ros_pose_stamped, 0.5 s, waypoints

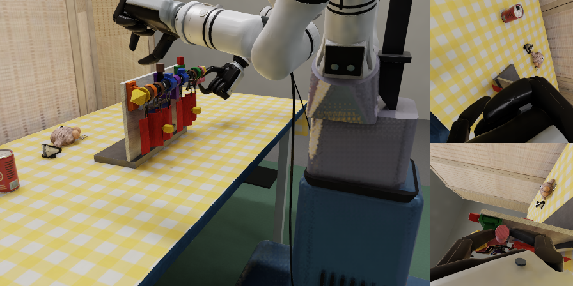R 452 -188 160, 66 72 19, 26 2 -97, 14, tips -7 81 131, -5 120 138, -14 89 85, -32 88 81, -51 93 79. L 346 302 301, 57 -16 -81, 71 -41 58, 27, tips 13 71 133, 16 121 140, 20 86 84, 37 87 77, 55 94 72. Camera -49 878 391, 36 -86 -35, -92 -39 0
right_pose: {position: {x: 0.4520, y: -0.1876, z: 0.1598}, orientation: {x: -0.611, y: 0.178, z: -0.343, w: 0.691}}
right_gripper: {position: 0.0142}
right_thumb: {thumb_x: -0.0074, thumb_y: 0.0808, thumb_z: 0.1312}
right_index: {index_x: -0.0052, index_y: 0.1197, index_z: 0.1376}
right_middle: {middle_x: -0.0139, middle_y: 0.0886, middle_z: 0.0855}
right_ring: {ring_x: -0.0319, ring_y: 0.0880, ring_z: 0.0811}
right_little: {little_x: -0.0511, little_y: 0.0935, little_z: 0.0788}
left_pose: {position: {x: 0.3456, y: 0.3025, z: 0.3009}, orientation: {x: 0.813, y: 0.494, z: 0.210, w: 0.227}}
left_gripper: {position: 0.0271}
left_thumb: {thumb_x: 0.0135, thumb_y: 0.0707, thumb_z: 0.1335}
left_index: {index_x: 0.0155, index_y: 0.1209, index_z: 0.1399}
left_middle: {middle_x: 0.0202, middle_y: 0.0861, middle_z: 0.0838}
left_ring: {ring_x: 0.0374, ring_y: 0.0874, ring_z: 0.0773}
left_little: {little_x: 0.0555, little_y: 0.0941, little_z: 0.0725}

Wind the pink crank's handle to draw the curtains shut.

right_pose: {position: {x: 0.4720, y: -0.1870, z: 0.1811}, orientation: {x: -0.613, y: 0.174, z: -0.342, w: 0.691}}
right_gripper: {position: 0.0000}
right_thumb: {thumb_x: -0.0074, thumb_y: 0.0805, thumb_z: 0.1313}
right_index: {index_x: -0.0052, index_y: 0.1196, index_z: 0.1376}
right_middle: {middle_x: -0.0139, middle_y: 0.0886, middle_z: 0.0854}
right_little: {little_x: -0.0511, little_y: 0.0935, little_z: 0.0787}
left_pose: {position: {x: 0.3456, y: 0.3023, z: 0.3007}, orientation: {x: 0.813, y: 0.494, z: 0.210, w: 0.227}}
left_gripper: {position: 0.0311}
left_thumb: {thumb_x: 0.0135, thumb_y: 0.0710, thumb_z: 0.1334}
left_index: {index_x: 0.0155, index_y: 0.1207, index_z: 0.1398}
